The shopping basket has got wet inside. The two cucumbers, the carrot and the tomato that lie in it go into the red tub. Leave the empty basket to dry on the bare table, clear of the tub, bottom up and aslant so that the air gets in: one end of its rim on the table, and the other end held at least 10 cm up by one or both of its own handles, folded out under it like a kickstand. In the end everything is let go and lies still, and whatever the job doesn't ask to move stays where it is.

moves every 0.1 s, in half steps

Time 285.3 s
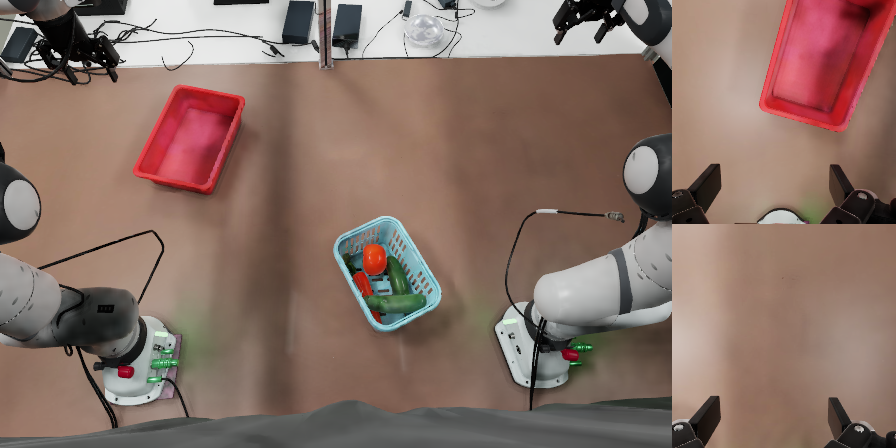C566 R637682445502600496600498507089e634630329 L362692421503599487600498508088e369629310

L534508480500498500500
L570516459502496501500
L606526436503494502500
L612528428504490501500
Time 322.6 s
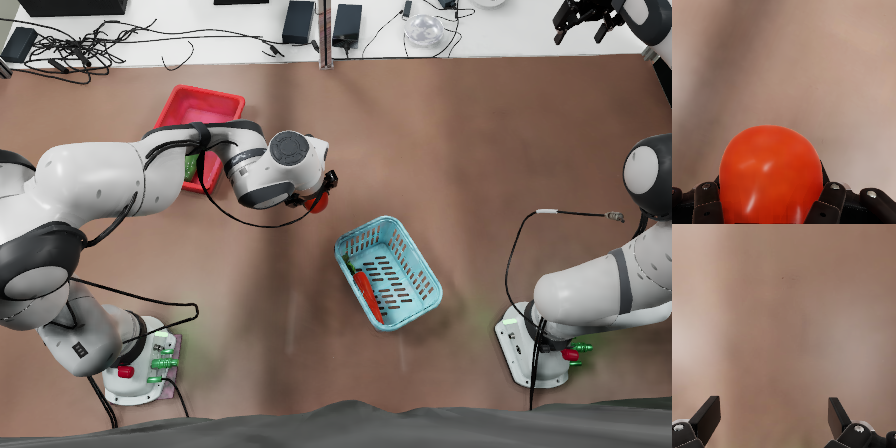C566 R637682445502600496600498507089e634630329 L484750380509597522587482545063e391631307

L403520588498478496490
L403520588498478496490
L405520586498476496490
L405522586498476496490
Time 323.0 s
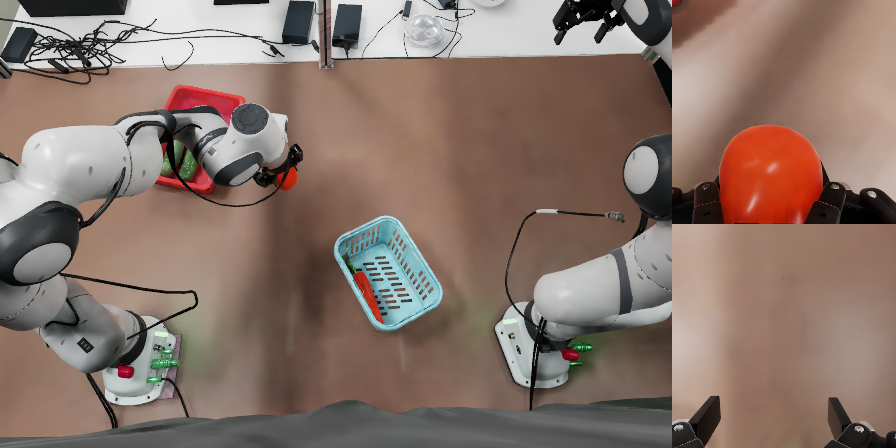C566 R637682445502600496600498507089e634630329 L462754399507597522577481561063e388631311

L407522590498476496490
L407522590496476495490
L407520590498476496490
L407520590498478496490
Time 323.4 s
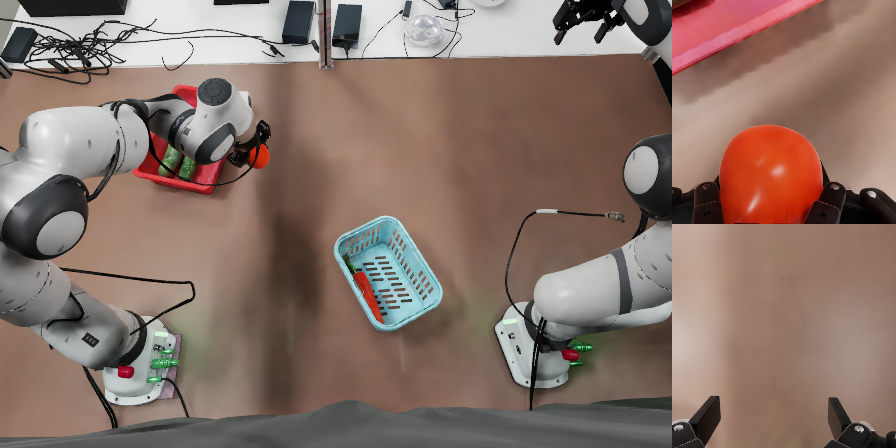C566 R637682445502600496600498507089e634630329 L441758418506598521563480575063e386633318

L409522590497478498490
L407522593497476498490
L404520593497476498490
L407520590498476496490
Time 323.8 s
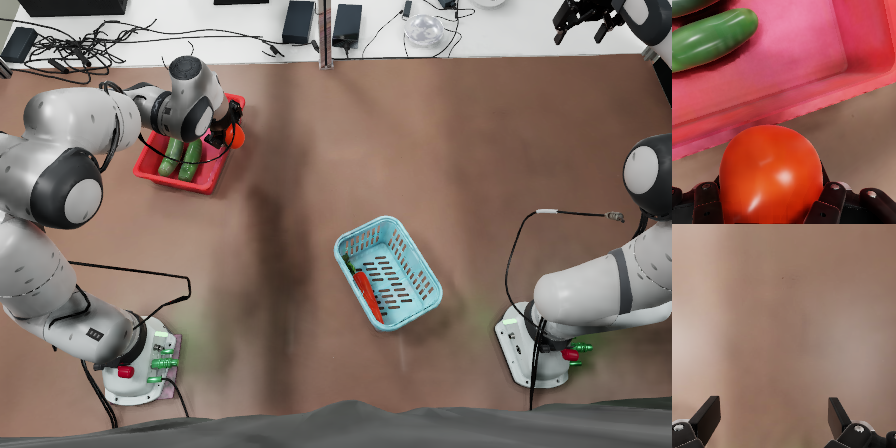C566 R637682445502600496600498507089e634630329 L420763437504598520548481586063e385638329

L404520591497476498490
L405522592497476498490
L407520593497476498490
L404520593497476498490
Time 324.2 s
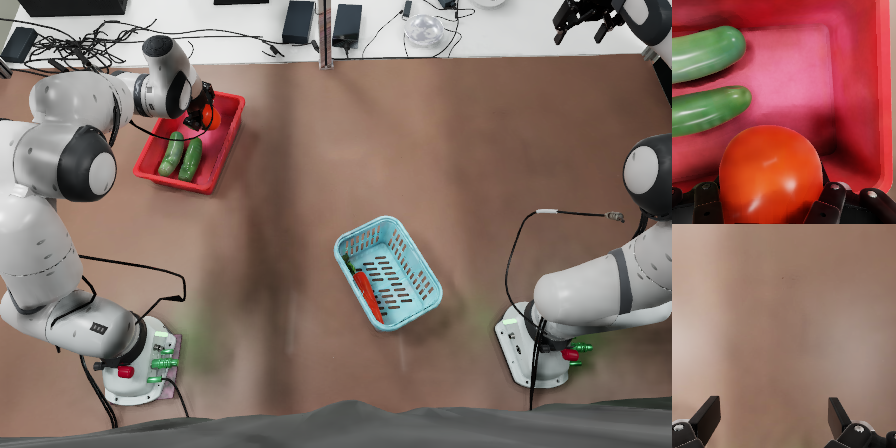C566 R637682445502600496600498507089e634630329 L399767456503598518530482594063e383646341

L404522593497476498490
L421544581497480498490
L436566567497484498490
L471578536498492499490
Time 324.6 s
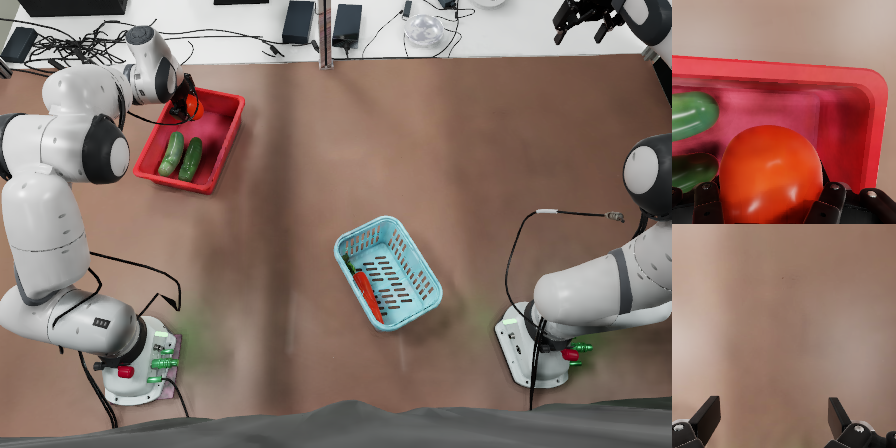C566 R637682445502600496600498507089e634630329 L382778470502599516516484597063e380657354

L494574515
L509554502
L503542502
L498518503
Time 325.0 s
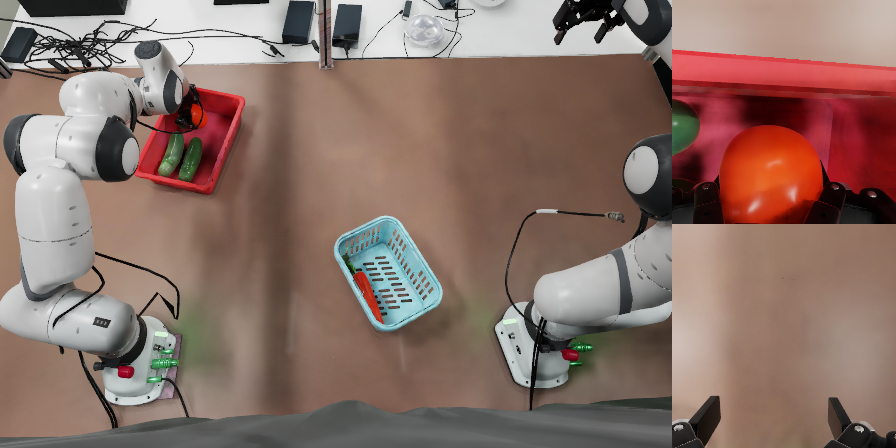C566 R637682445502600496600498507089e634630329 L383789471502599516516484597063e381664359

L500504503
L500496503
hold
hold
hold
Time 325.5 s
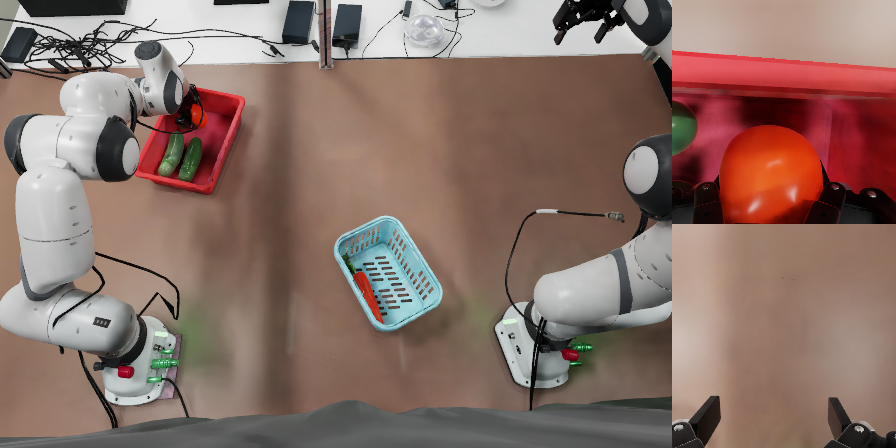C566 R637682445502600496600498507089e634630329 L383789471502599516516483597063e381664359

L500500500500500500514
L500500500500500500513
L500498500500500500513
L500498500500500500508
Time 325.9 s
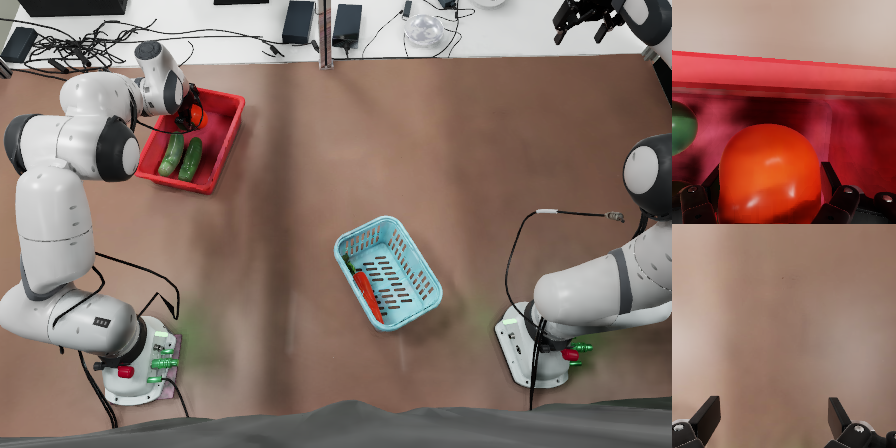C566 R637682445502600496600498507089e634630329 L383789471502599516516483597076e380663358

L500456500
L500416497
L499370494
L498362493
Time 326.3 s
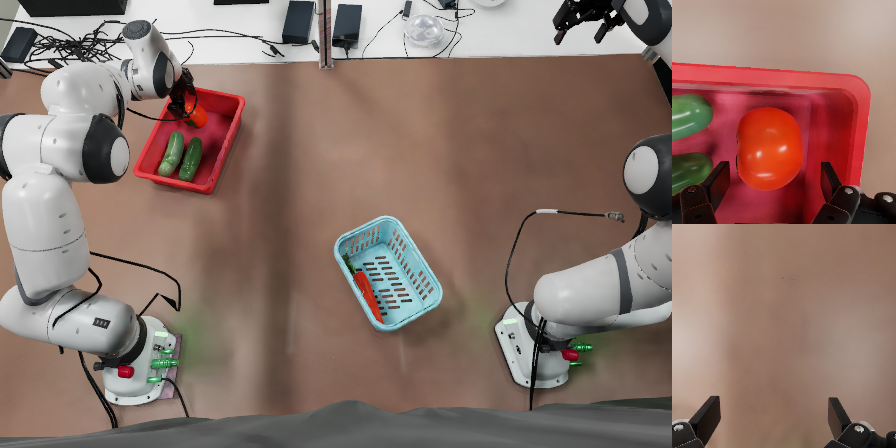C566 R637682445502600496600498507089e634630329 L383769472503599517516483597076e380655352

L502364494
L505364494
L527376473498504503500
L549388454495508506500
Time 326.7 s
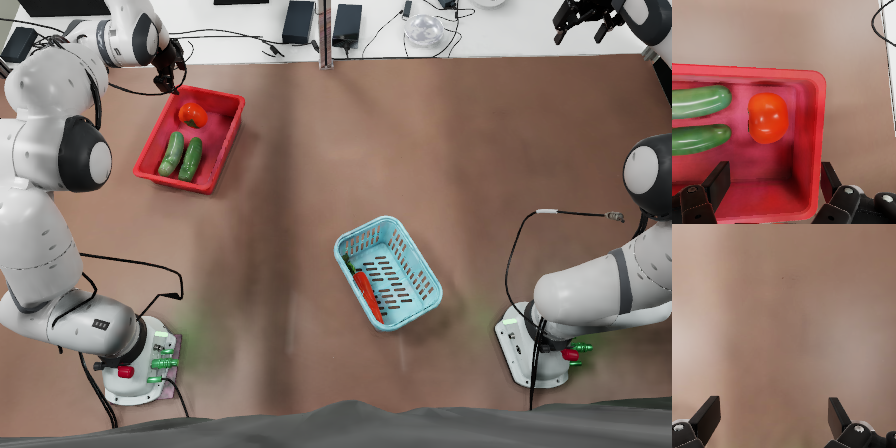C566 R637682445502600496600498507089e634630329 L387741468502599516519484597076e380645342

L580436425493512510500
L593470410492514511500
L601504403490514510500
L599508406493512510500
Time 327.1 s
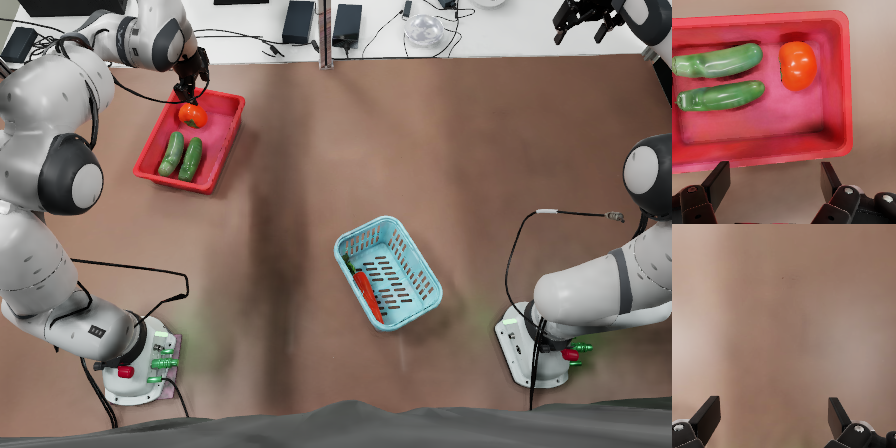C566 R637682445502600496600498507089e634630329 L407735450497600509530492595076e383638331

L596508407492512511500
L597510405492514511500
L599508406492514511500
L597508408493514510500
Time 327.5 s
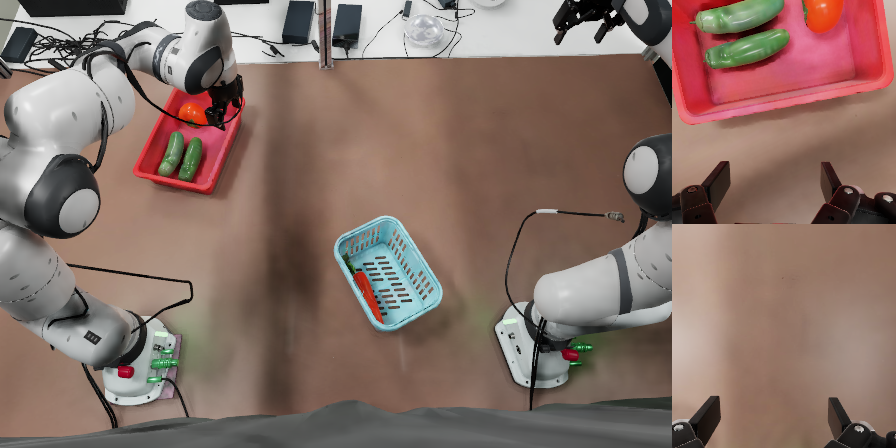C566 R637682445502600496600498507089e634630329 L429737429490599504541501591076e387635323

L599508406493514510500
L597508408493514510500
L596508409492514511500
L598508411492514511500
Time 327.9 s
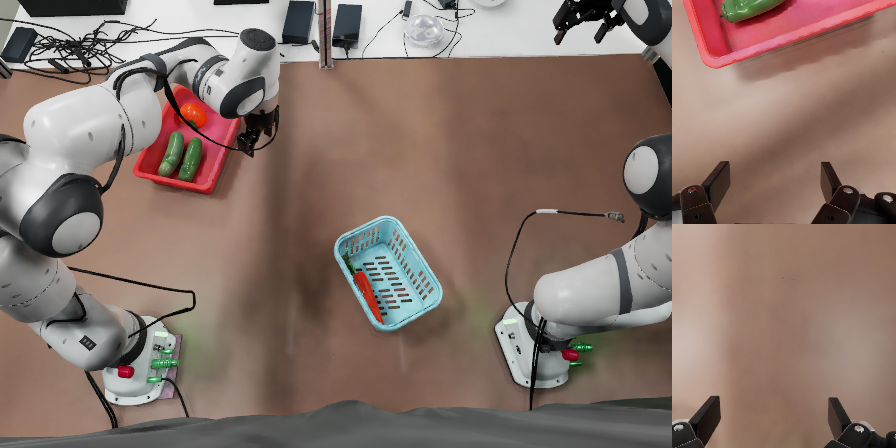C566 R637682445502600496600498507089e634630329 L451739409484599499551510585076e392635320

L602508411492514511500
L602508411493514510500
L599508412493514510500
L598508413492514511500
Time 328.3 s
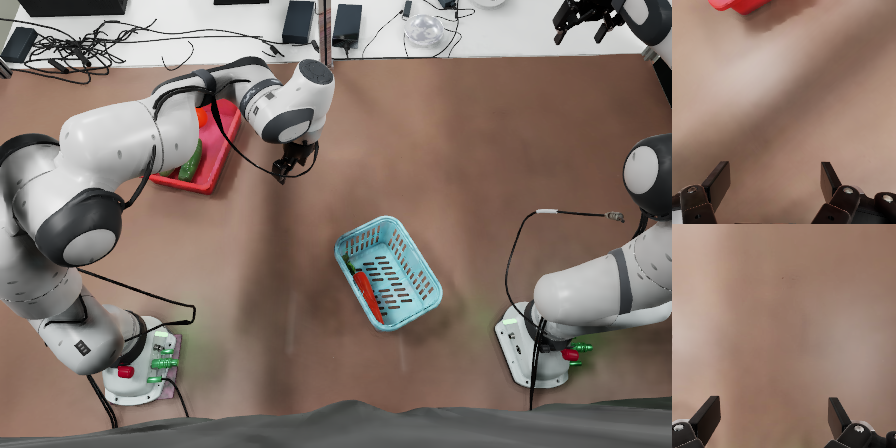C566 R637682445502600496600498507089e634630329 L472741389477597495560519578076e401638319

L601508413492514511500
L603508414492514511500
L601506413493514510500
L601506413493514510500
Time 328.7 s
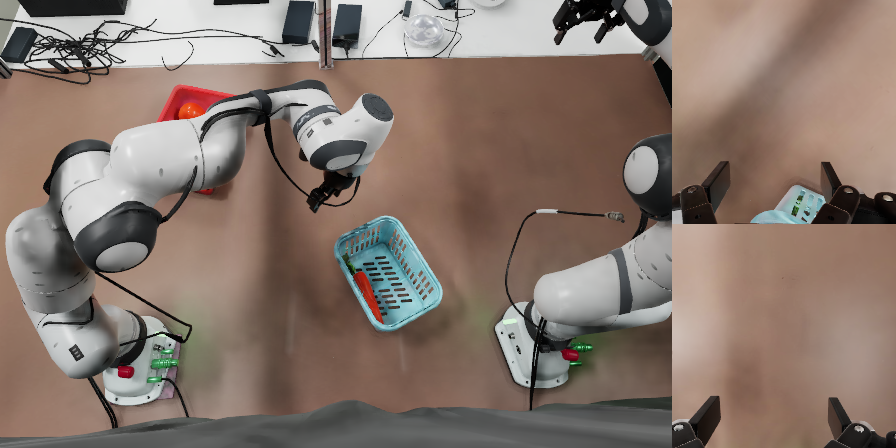C566 R637682445502600496600498507089e634630329 L494743369469595492567528569076e414647321

L603506414492514511500
L603506414492514511500
L605506414492514511500
L599504419493512510500
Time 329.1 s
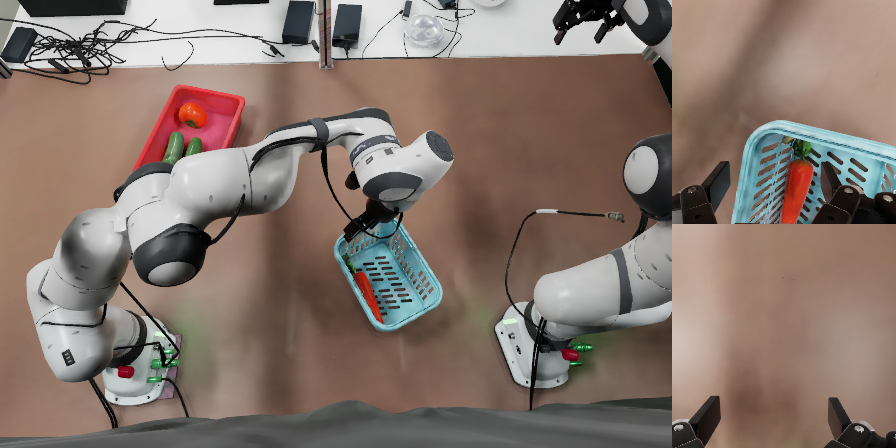C566 R637682445502600496600498507089e634630329 L516745349461592489572537558076e431662320

L561500453497506508500
L545498476499504504500
L534496478496504502500
L558504441498510496500
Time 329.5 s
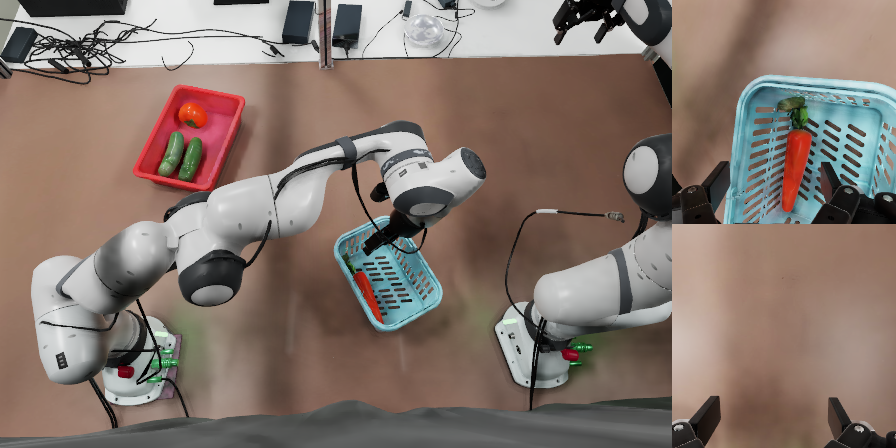C566 R637682445502600496600498507089e634630329 L526746340459590488574541554076e443681317

L543510452501508496500e543596462
L515500486e519548481
L496488519e502516504
L497494518
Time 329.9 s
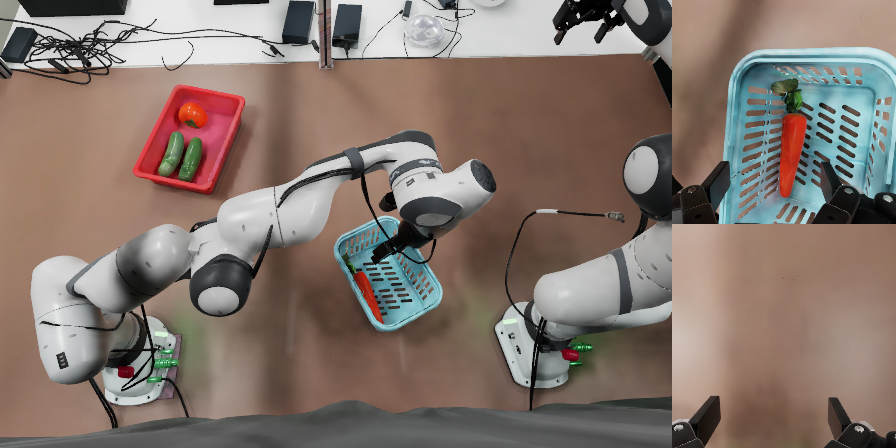C566 R637682445502600496600498507089e634630329 L530746337460591489576539552076e447691314

L502504494
L504502491
L501498506
L498498506
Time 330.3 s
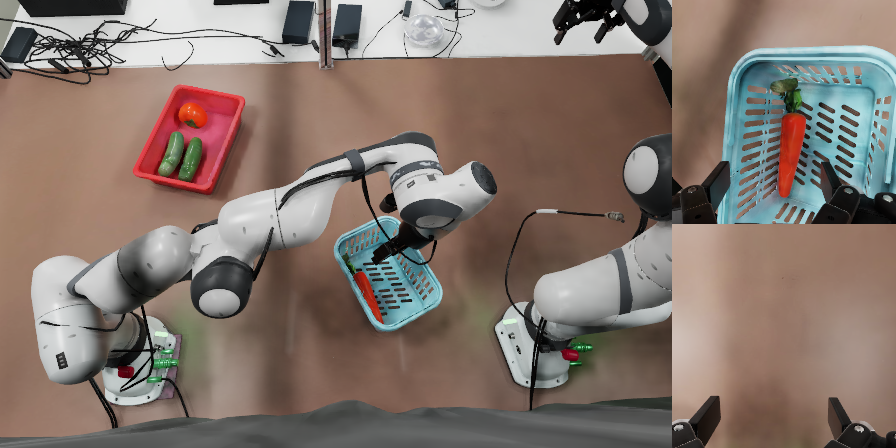C566 R637682445502600496600498507089e634630329 L530746337460591490576539552076e447692313

hold
L502500494
hold
L499500504
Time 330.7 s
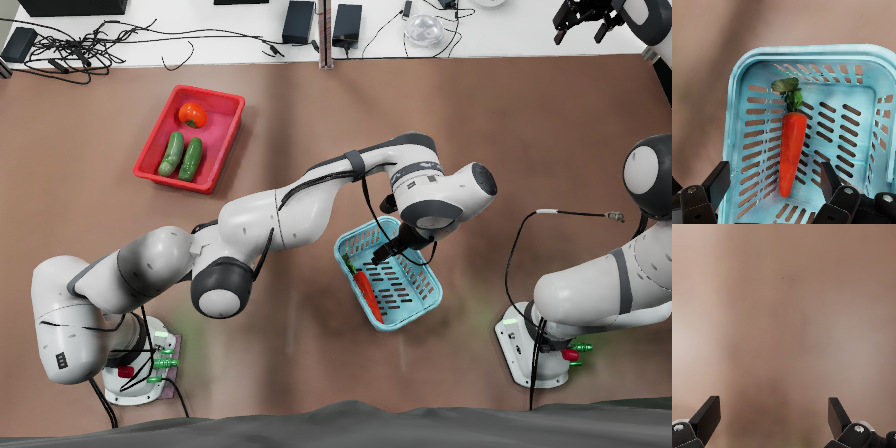C566 R637682445502600496600498507089e634630329 L530746337460591490576539552076e447692313

hold
hold
hold
hold
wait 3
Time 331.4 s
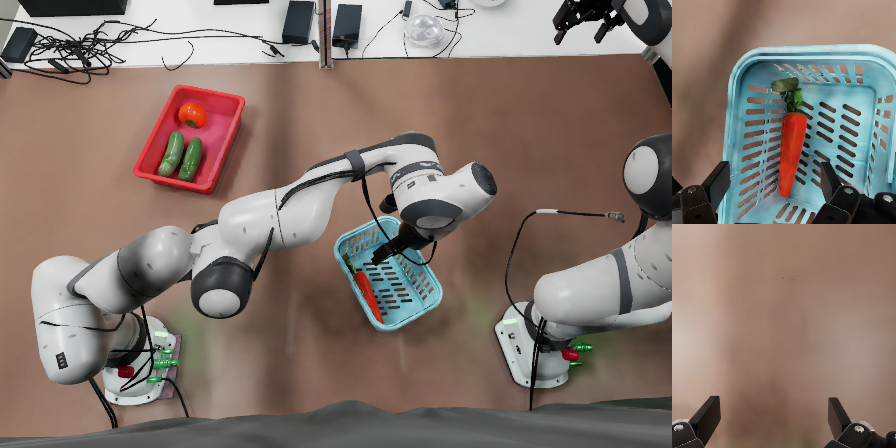C566 R637682445502600496600498507089e634630329 L530746336460591490576539552076e447691313

L504516498503502500470
L503532490505504496470
L503558482509510494472e452400549
L485580479508508499482e453408550
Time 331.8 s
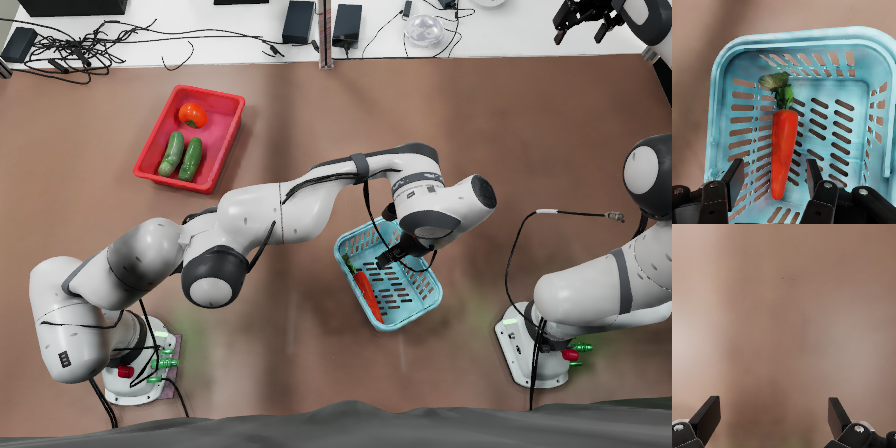C566 R637682445502600496600498507089e634630329 L531753335461592495578536551051e445686317

L474600478505506504491e471452533
L473612475497502508500
L475598487495498511500
L474580491495496511500
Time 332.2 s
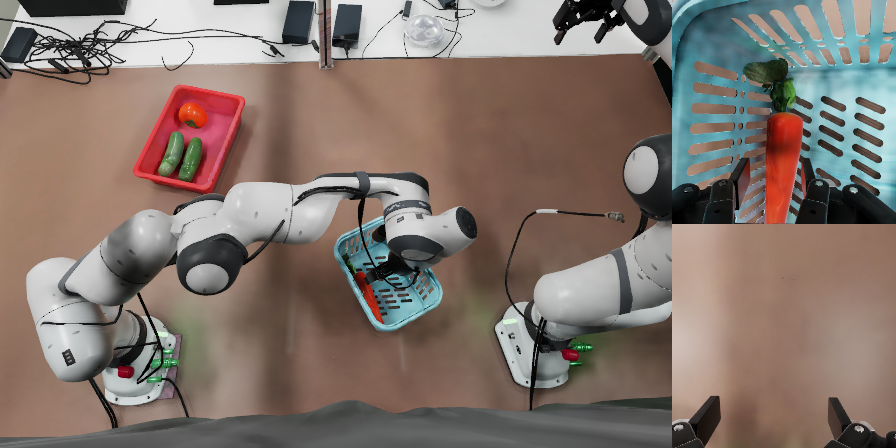C566 R637682445502600496600498507089e634630329 L524775331455589494576542549046e442684321

L478574489495498511500
L484558491
L488544493
L497528500502500487500
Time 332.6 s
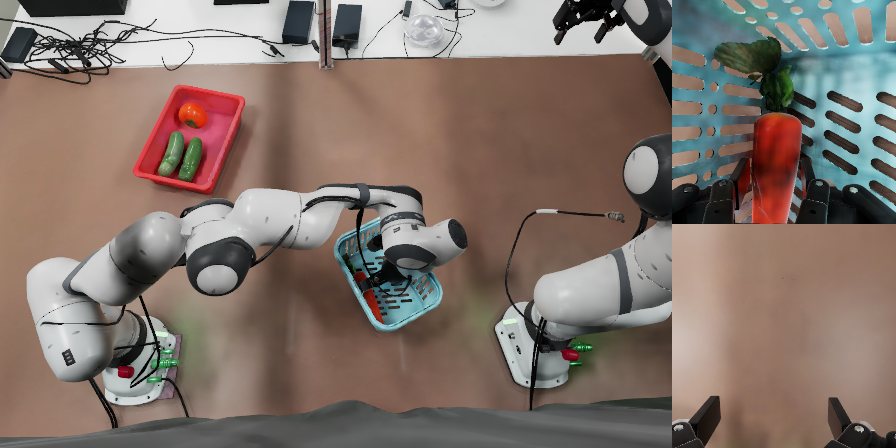C566 R637682445502600496600498507089e634630329 L521787329452588492575545549046e442688323

L502522507502500477500
L506516512501500471500
L506520509500502473500
L507510500499502484500
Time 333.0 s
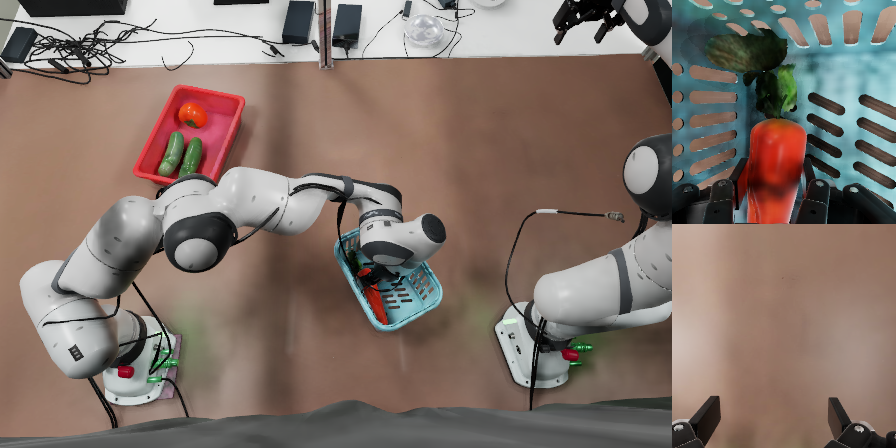C566 R637682445502600496600498507089e634630329 L523791331469595492582531549046e436678330

hold
L502496497
L502498497
hold
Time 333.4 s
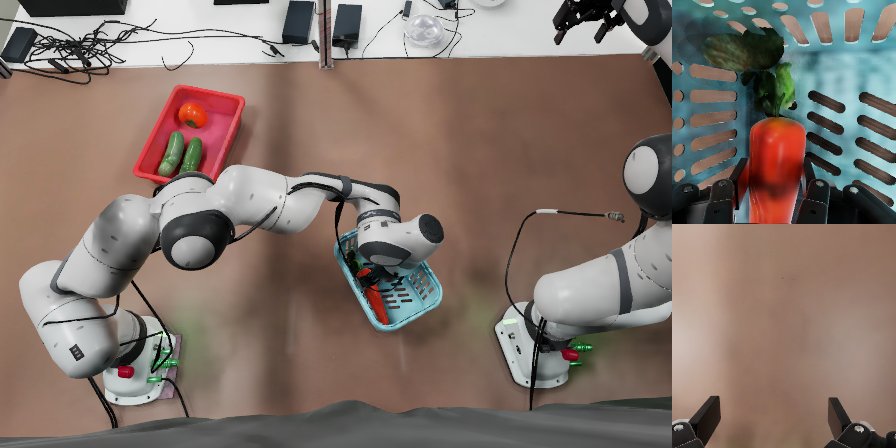C566 R637682445502600496600498507089e634630329 L523791331470595492582530548046e435677330

hold
L500500500500500500460
L500498500500500500460
L500498500500500500460
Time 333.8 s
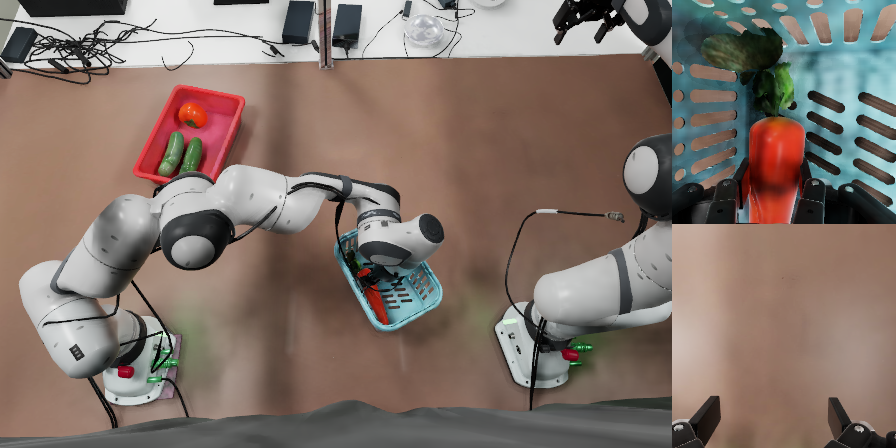C566 R637682445502600496600498507089e634630329 L523791331470595492582530548041e435677330

L500498500500500500460
L508466503500500500460
L514434508500500500460
L519398511
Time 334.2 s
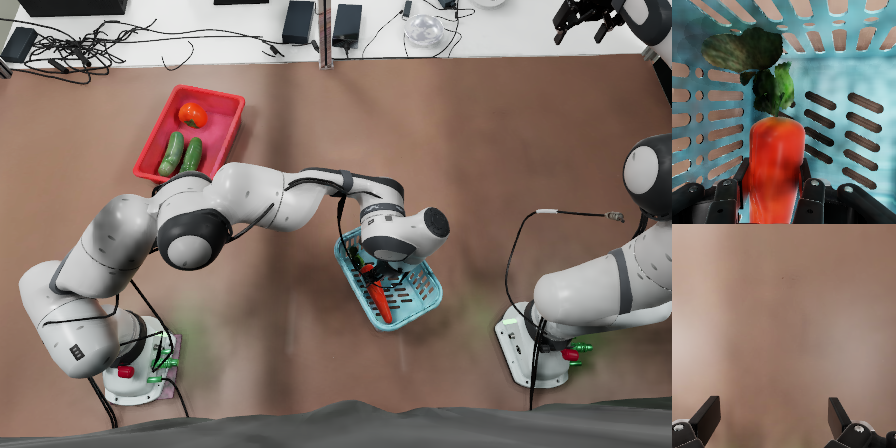C566 R637682445502600496600498507089e634630329 L525781333470595492582530549041e434675329

L519390511
L520392510
L521392508
L521398508
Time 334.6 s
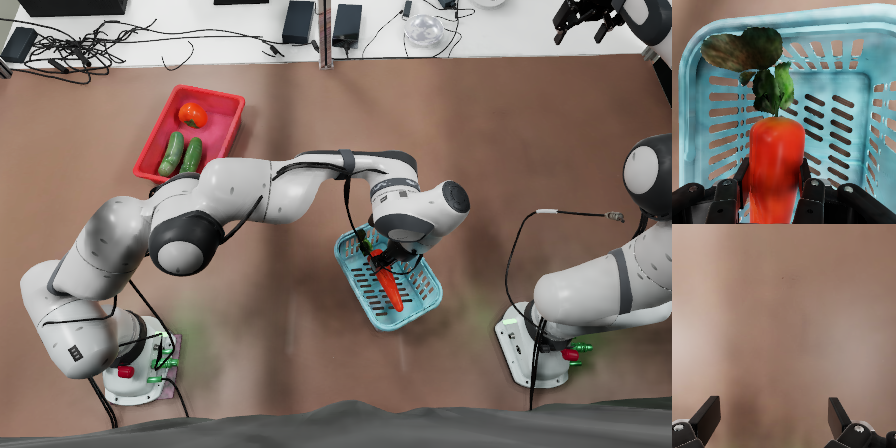C566 R637682445502600496600498507089e634630329 L529758335470595492582530549041e435671326

L521404508
L516434505
L510458503
L506486499
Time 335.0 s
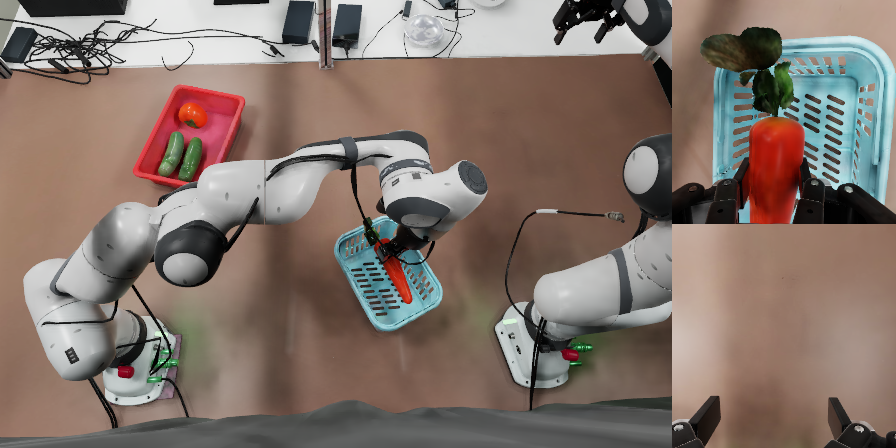C566 R637682445502600496600498507089e634630329 L532745336469595492582530549041e437673322

L503496500
hold
hold
hold
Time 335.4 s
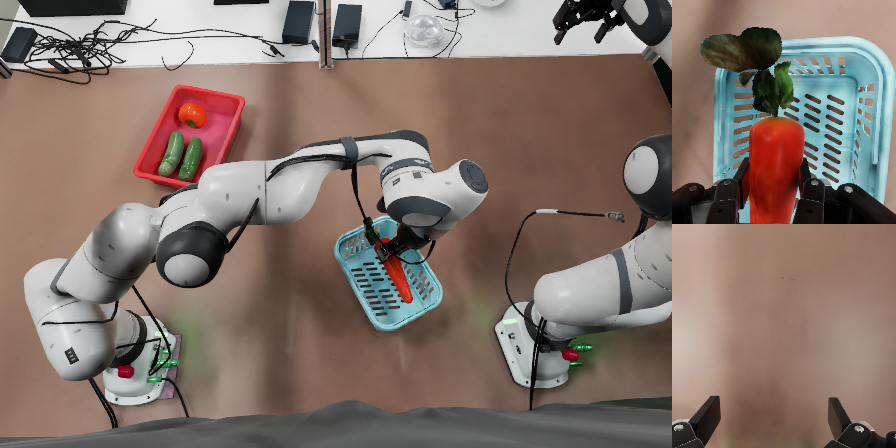C566 R637682445502600496600498507089e634630329 L532745336469595492582531549041e438674322

hold
hold
hold
hold
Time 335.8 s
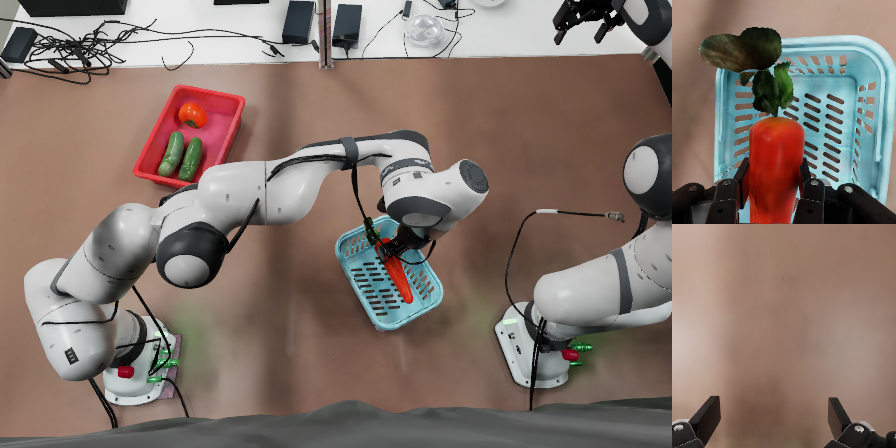C566 R637682445502600496600498507089e634630329 L532745336469595492582530549041e436672323

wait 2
L471502526501504496490
L442504552502510491490
L405506579499514487490
L396508585499514484490
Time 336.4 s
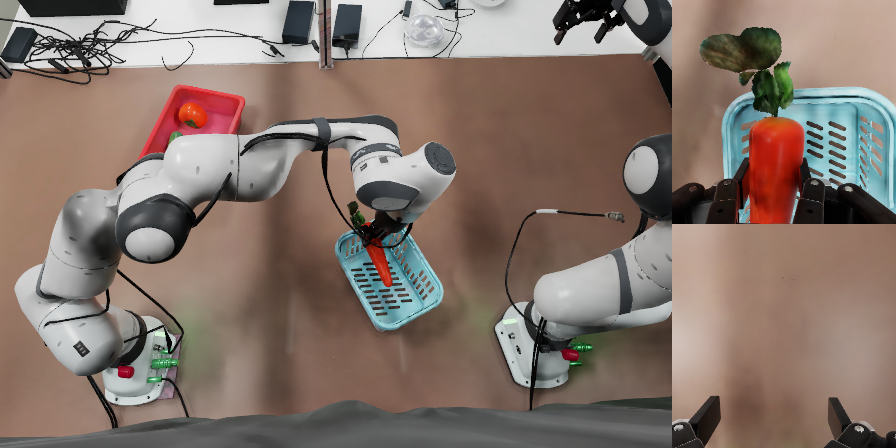C566 R637682445502600496600498507089e634630329 L519746349475597495587525542041e422658329

L397512583499516484490
L399510580499516484490
L399508580501516486490
L399508580502518484490
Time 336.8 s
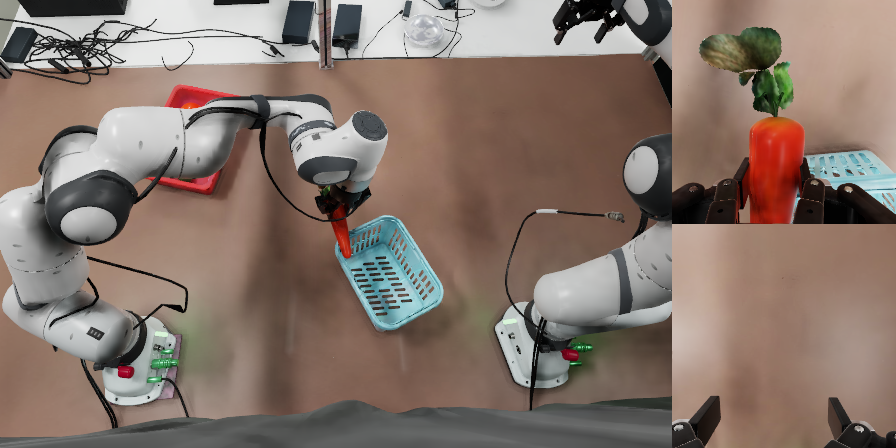C566 R637682445502600496600498507089e634630329 L498748368485599497594515531041e402644330

L402508579500518483490
L402508579499516484490
L402508582499516484490
L405508582499516484490
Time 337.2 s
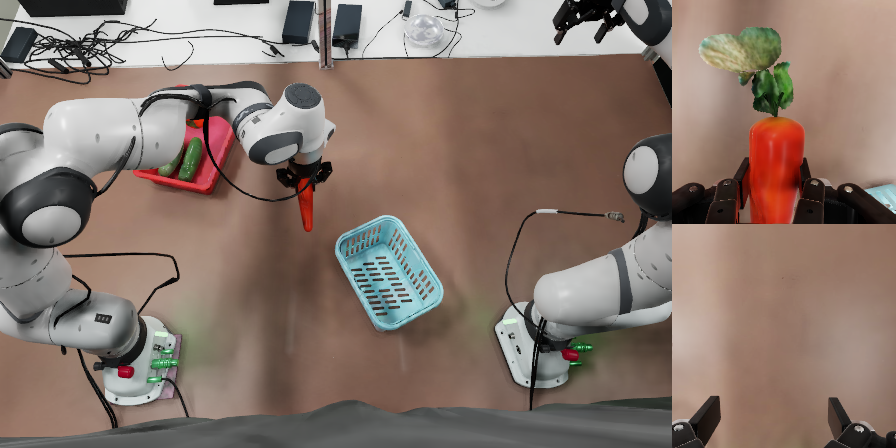C566 R637682445502600496600498507089e634630329 L476749387497600498598504520041e388636325

L404506581499516484490
L404506581501518486490e471486482
L405506582502518484490e474492491
L406508580500518483490
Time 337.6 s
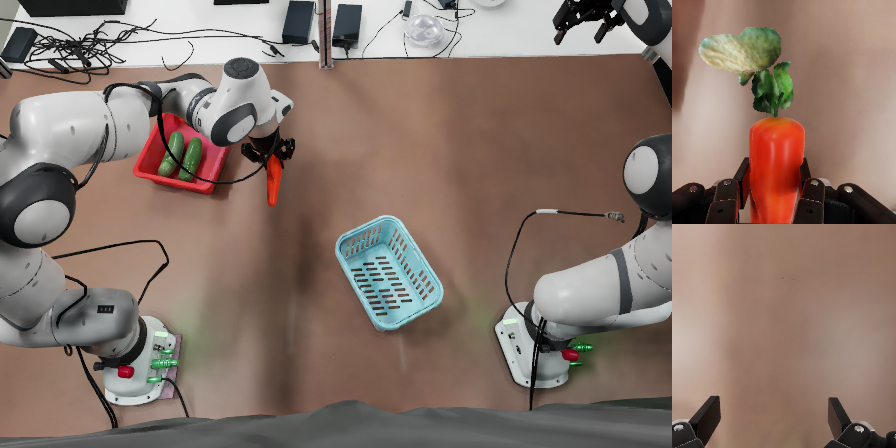C566 R637682445502600496600498507089e634630329 L455751405507600498599493508041e381634323

L405508582499518484490
L406508585499516484490
L411506584499516484490
L410506585499518484490
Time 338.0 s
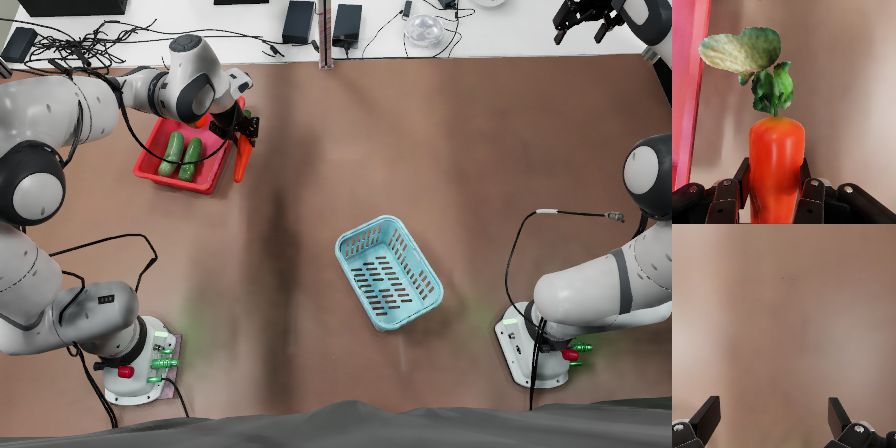C566 R637682445502600496600498507089e634630329 L434752424518598497598482496041e373636329

L409508587499518484490
L410506585498518486490
L411510584498518486490
L411514584499518484490
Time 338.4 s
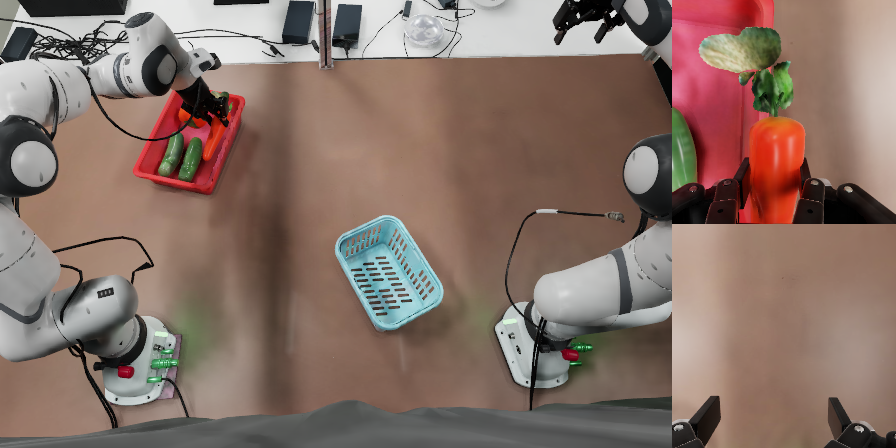C566 R637682445502600496600498507089e634630329 L413754442528596494594471484041e363644340

L430552568499514487490
L448584551499510492490e471564563
L485610524500506497490e491558556
L501612513
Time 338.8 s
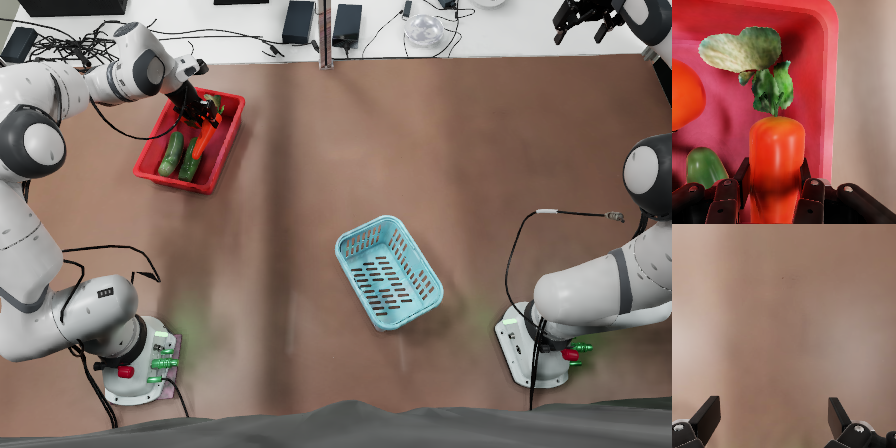C566 R637682445502600496600498507089e634630329 L403773451533594492592466479041e356656352

L506594502
L503580502
L500552503
L503538502
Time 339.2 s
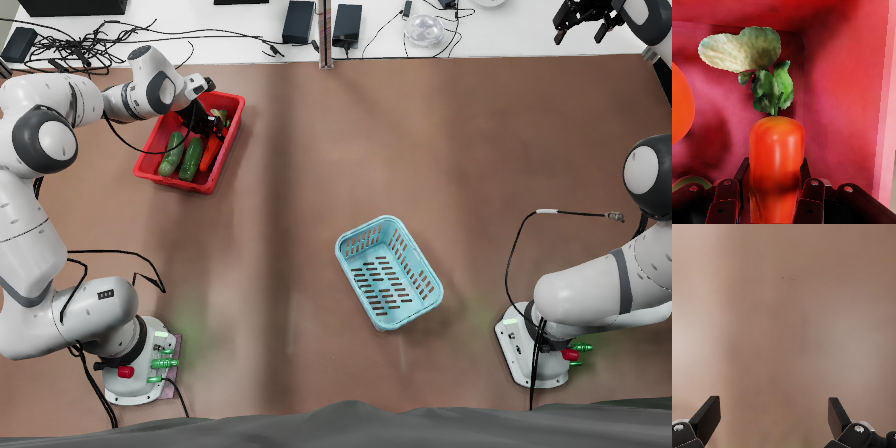C566 R637682445502600496600498507089e634630329 L403788451533594492592466479041e356663357

L503518502
L503506502
L503498502
hold
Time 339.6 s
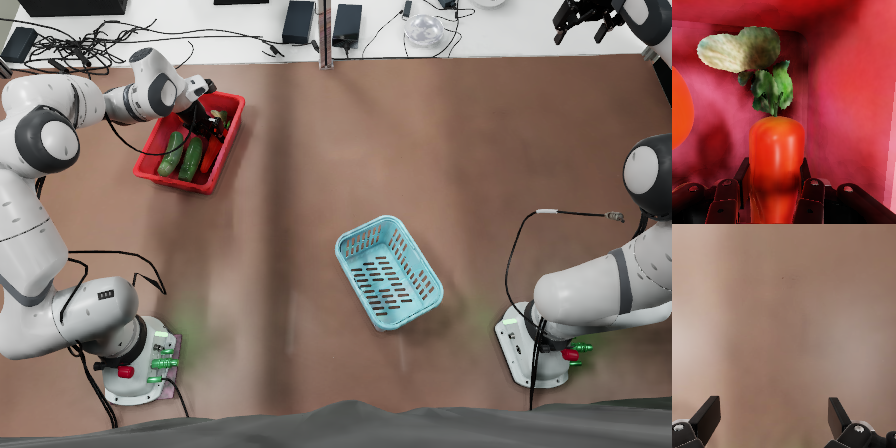C566 R637682445502600496600498507089e634630329 L403790451533594492592466479041e356664358

hold
hold
hold
hold
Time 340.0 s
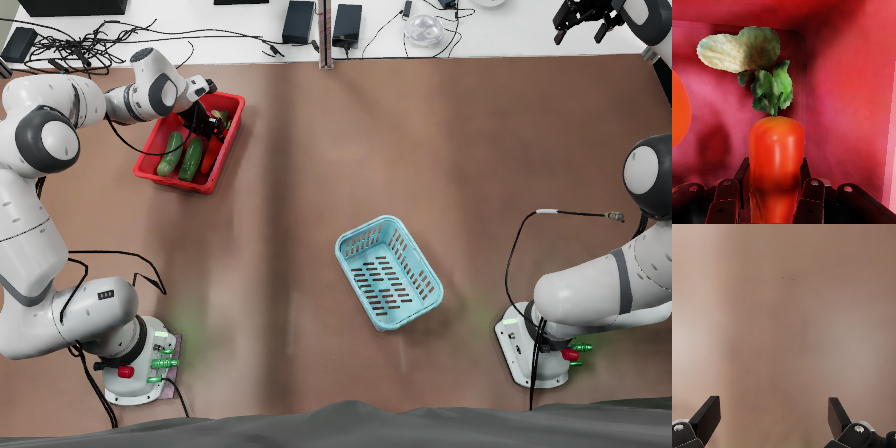C566 R637682445502600496600498507089e634630329 L404790451533594492592466479041e356664358

L502500501500500500514
L500498500500500500513
L500498500500500500513
L500498500500500500508
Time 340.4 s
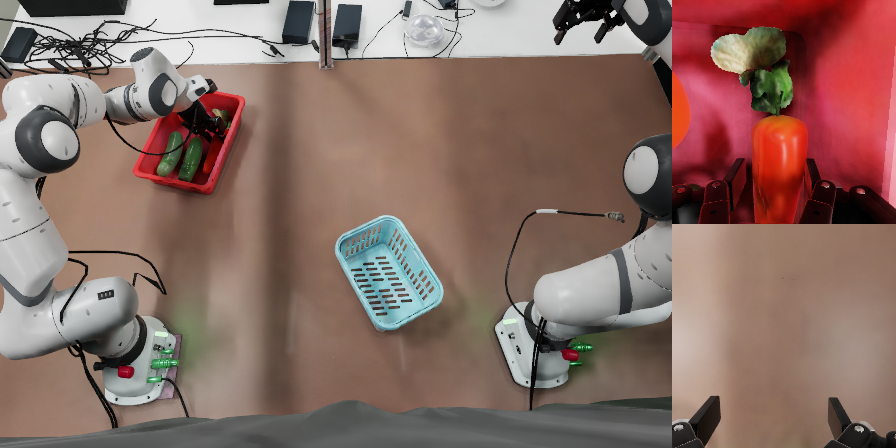C566 R637682445502600496600498507089e634630329 L404790451533594492592466479053e356663357

L497460500
L494420501
L513388482500504500500
L536390462498506499500
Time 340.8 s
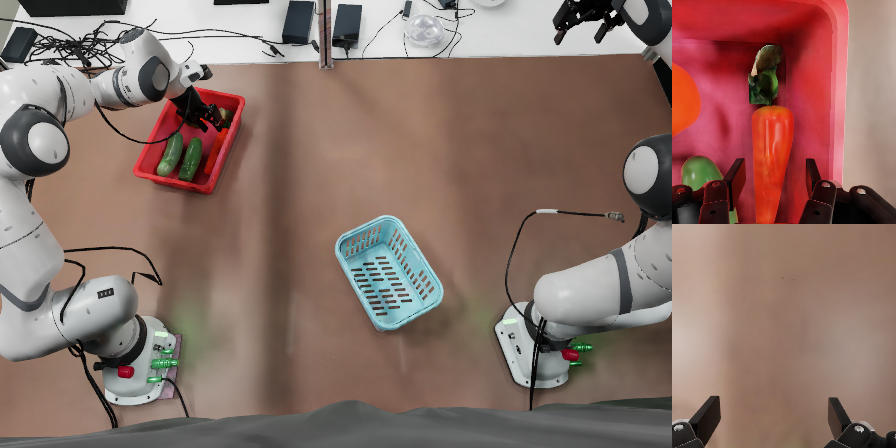C566 R637682445502600496600498507089e634630329 L405773450532594492591467477053e357655352

L574436430498510499500
L589468412500514500500
L599486402501516498500
L596480407501514498500
